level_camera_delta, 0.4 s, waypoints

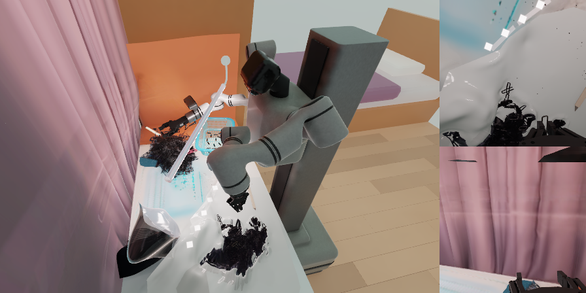R -289 703 896, -86 27 -44, -45 1 89, 62. L 74 754 481, 10 98 -16, 82 1 57, 9. Camera 840, 0 67 74, 100 0 0

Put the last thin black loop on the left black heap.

L501512440498497500491
